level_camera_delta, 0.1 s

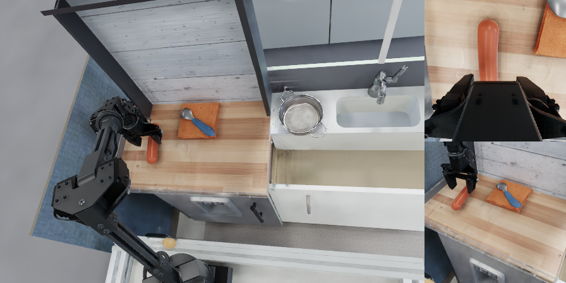R -354 675 352, 0 100 -2, 100 0 -2, 50. Camera 733, -25 87 42, 96 27 0

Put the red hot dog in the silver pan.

R496502503501502500501
